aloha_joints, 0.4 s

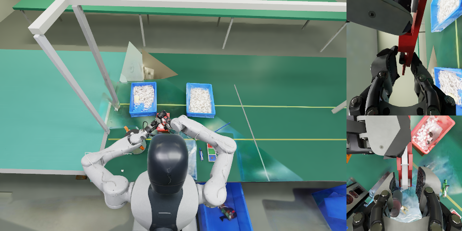R joints 7 -63 6 -93 -3 22 62, 501 19 331, 39 41 -82, 71 -71 -2, 35. L joints 25 -39 -8 -99 118 16 -7, 545 68 332, 72 -70 1, 5 3 -100, 19. Camera -108 -20 1408, 55 -1 -84, 2 -100 2
[0.435, -0.689, -0.140, -1.732, 2.058, 0.286, -0.129, 0.15, 0.124, -1.098, 0.109, -1.630, -0.060, 0.380, 1.091, 0.29]

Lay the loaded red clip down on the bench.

[0.435, -0.689, -0.140, -1.732, 2.058, 0.286, -0.129, 0.05, 0.112, -1.103, 0.115, -1.626, -0.067, 0.380, 1.059, 0.30]
